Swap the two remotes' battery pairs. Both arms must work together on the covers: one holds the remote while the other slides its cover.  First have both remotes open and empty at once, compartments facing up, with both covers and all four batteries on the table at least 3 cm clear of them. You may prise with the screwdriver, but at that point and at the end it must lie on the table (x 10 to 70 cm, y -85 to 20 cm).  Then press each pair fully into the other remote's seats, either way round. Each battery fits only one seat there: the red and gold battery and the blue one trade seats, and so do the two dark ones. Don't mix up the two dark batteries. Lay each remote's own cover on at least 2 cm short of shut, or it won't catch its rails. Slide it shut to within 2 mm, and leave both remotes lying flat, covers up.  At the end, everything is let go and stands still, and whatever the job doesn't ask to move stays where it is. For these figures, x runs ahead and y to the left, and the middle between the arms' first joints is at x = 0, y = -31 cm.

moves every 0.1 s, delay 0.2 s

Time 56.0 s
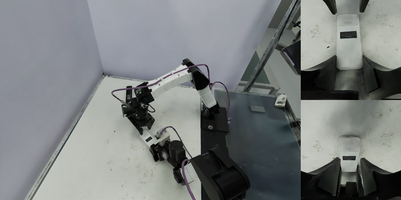C546 R492696377490599513578499563042 L506705361444536574580499561054

R501506499500501503500 L508533481486500495490
R502506499500501503500 L508532481487500495490
R501505499500501503500 L507533481487500495490
R502505499 L508533481487500495490
R502503500 L508533481486500495490
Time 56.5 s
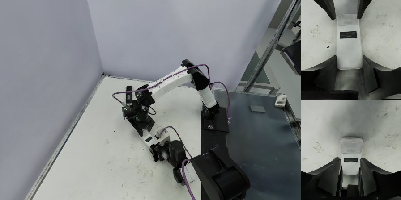C546 R492699376489599513578500563042 L506705361444536574580499561054

L508534481486500494490
R502500500 L508534480486500494490
R503500500 L508533481486500495490
R504500501 L508533481487500495490
R504500501 L508533481487500495490
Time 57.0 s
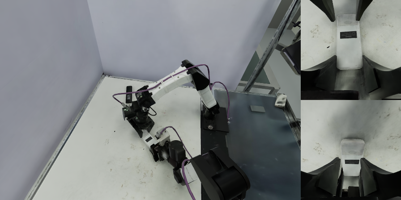C546 R492700376488598513578501562042 L506705361444536574580499561054

R504500501 L508533481486500495490
R504500501 L508534481486500494490
R504500501 L508534481486500494490
R503498500 L508533481486500495490
R500495499 L508533481487500495490
R498494499 L508532481487500495490
R498494499 L508533481487500495490
R499494500 L508534481486500495490
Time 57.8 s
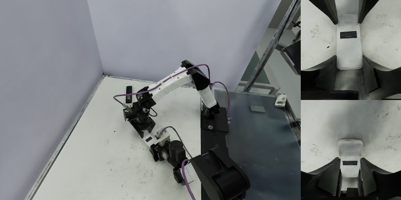C546 R493701376489598513578500562042 L506705361444536574580499561054

R499494500 L508534481486500494490
R499494500 L508534481486500494490
R499494500 L508534481486500495490
R499495500 L508533481486500495490
R499495500 L508533481487500495490
R500497500 L508533481486500495490
R500497500 L508533481486500495490
R500497500 L508534481486500495490
R500497500 L508533481486500495490
R500497500 L508533481486500495490
R500497500 L508533481486500495490
R500498500 L507533481486500495490
L507533481487500495490
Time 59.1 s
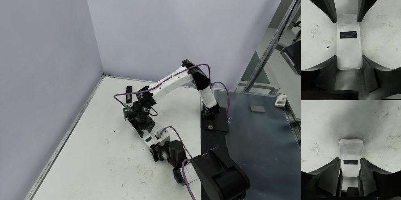C546 R493700376488598513578501562042 L506705361444536574580499561054

L507533481487500495490
L508533481486500495490
L508534481486500494490
R499503500500499499484 L508534481486500494490
R498506501500498499484 L508533481486500495490
R498507501500498498488 L508532481487500495490
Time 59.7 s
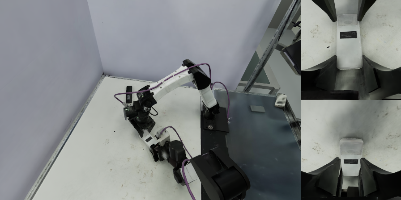C546 R493699376487598513579502562032 L506705361444536574580499561054

R498510501501498497493 L508532482487500495490
R499513501501498496494 L508533481487500495490
R499513502501498496500 L508533481486500495490
R500516502501498495500 L508534481486500495490
R501519502502498495500 L508534481486500494490
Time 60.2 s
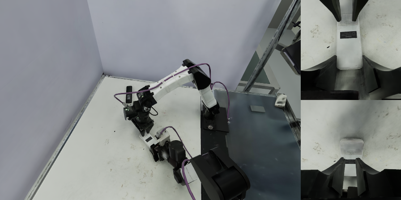C546 R492699376487598513578502562021 L506705361444536574580499561054

R501519502502498494500 L508534481486500495490
R501521502502498494500 L508534481486500495490
R501522502502498494500 L508533481486500495490
R501520502502498494500 L508533481486500495490
R501520502502498494500 L508533481486500495490
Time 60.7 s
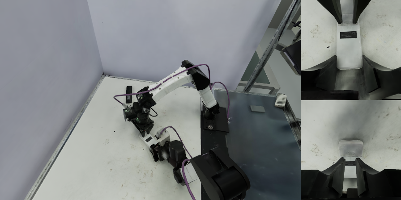C546 R493702377489598514578500562021 L506705361444536574580499561054

R501520502502498494500 L508533481486500495490
R501519502501498495500 L507533481486500495490
R500500500500500500500 L507533481487500495490
L507532481487500495490
L508533481487500495490
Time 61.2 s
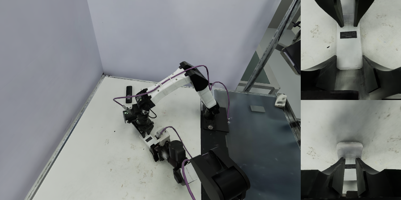C546 R493704377491599514578498562021 L506705361444536574580499561054

L508534481486500494490
R501510507503500499500 L508534481486500494490
R502517512505501498500 L508534481486500495490
R502522515507501497500 L508533481486500495490
R502522516507501496500 L508533481487500495490
R503526518509501496500 L508533481486500495490
R503529520510501495500 L508533481486500495490
R504532521511501495500 L508534481486500495490
R504534523511502495500 L508533481486500495490
R504537525512502494500 L508533481486500495490
R504539526513502494500 L508534481486500495490
R505541528514502493500 L507533481486500495490
R505542529514502493500 L507533481486500495490
R505542529514502493500 L507533481486500495490
R505542529514502493500 L508533481486500495490
R505542529514502493500 L508533481487500495490
R505542529514502493500 L508532482487500495490
R505542529514502493500 L507532482487500495490
R505542529514502493500 L508532482487500495490
R505542529514502493500 L507532481487500495490
R505542529514502493500 L508532482487500495490
R505542529514502493500 L507532482487500495490
R504544531515502494500 L508532482487500495490
R503545534516503494500 L508532482487500495490
R502546536517503494500 L508532482487500495490
R501548538518503495500 L507532481487500495490
R500549540519503495500 L507532481487500495490
R500549540519503495500 L507532481487500495490
R500549540519503495500 L508532482487500495490
R500549540519503495500 L508532482487500495490
R500549540519503495500 L508532482487500495490
R500549540519503495500 L507532481487500495490
R500549540519503495500 L507532481487500495490
R500549540519503495500 L508532482487500495490
R500549540519503495500 L508532482487500495490
R499550543520504495500 L508532482487500495490
R497551545521504496500 L507532481487500495490
R496551548522504496500 L507532481487500495490
R495552550523505497500 L507531482487500495490
R495552550523505497500 L508531482487500495490
R495552550523505497500 L508531482487500495490
R495552550523505497500 L508531482487500495490
R495552550523505497500 L507531482487500495490
R495552550523505496500 L507531482487500495490
R495552549522505496500 L507531481487500495490
